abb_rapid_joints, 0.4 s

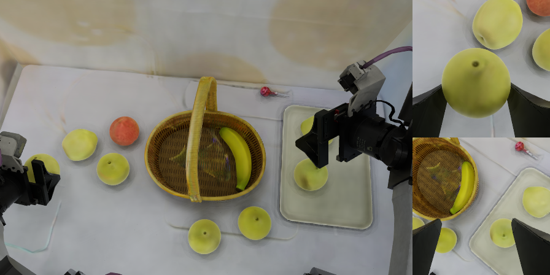R joints -18 68 70 -55 -43 -28, 284 -216 245, 63 51 -58, 50 -85 -20, 86. L joints 48 74 37 -22 49 44, 257 350 82, 78 -25 -57, -23 -97 11, 68. Camera 3 4 864, 40 -2 -92, -1 -100 2
T_ROB_R: MoveAbsJ [-18.5,68.2,69.9,-55.0,-43.1,-28.3], vmax, fine, tool0;
T_ROB_R: g_MoveTo 86.4;
T_ROB_L: MoveAbsJ [48.0,74.2,36.7,-21.9,48.6,44.2], vmax, fine, tool0;
T_ROB_L: g_MoveTo 68.4;

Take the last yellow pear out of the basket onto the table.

T_ROB_R: g_MoveTo 87.0;
T_ROB_L: MoveAbsJ [51.2,79.1,33.1,-17.5,53.2,50.8], vmax, fine, tool0;
T_ROB_L: g_MoveTo 55.4;
